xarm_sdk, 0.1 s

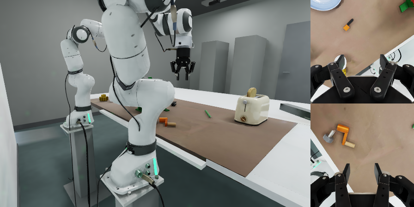R 343 -315 272, 0 -1 -100, 90 -43 0, 51. L 417 385 294, -22 -2 -98, -60 -78 15, 75. Camera -346 -914 327, 62 75 -22, 77 -64 0
right.set_servo_cartesian([343.4, -315.5, 271.7, 179.9, 0.7, 64.7])
right.set_gripper_position(495)
left.set_servo_cartesian([417.2, 384.8, 294.3, 171.4, 9.2, -39.0])
left.set_gripper_position(723)

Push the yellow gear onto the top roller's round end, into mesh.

left.set_servo_cartesian([403.6, 435.5, 287.5, 178.5, 9.5, -23.8])
left.set_gripper_position(728)
